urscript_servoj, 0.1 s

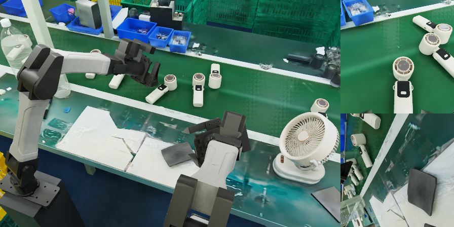R joints -1 63 36 -22 -31 58, 261 -165 126, 56 51 -65, -47 -44 -76, 74. L joints -19 122 91 -4 1 1, 542 92 92, 77 -28 -57, -34 -94 0, 74. Camera -269 -307 811, 66 25 -71, 35 -94 0
servoj([-0.0248, 1.1058, 0.6279, -0.3874, -0.5495, 1.0076]) # right
rq_move(2) # right
servoj([-0.3286, 2.1242, 1.5848, -0.0751, 0.0210, 0.0096]) # left
rq_move(0) # left

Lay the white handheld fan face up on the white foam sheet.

servoj([-0.0278, 1.1062, 0.6129, -0.3858, -0.5609, 1.0127]) # right
servoj([-0.3360, 2.1565, 1.5929, -0.0746, 0.0294, 0.0188]) # left
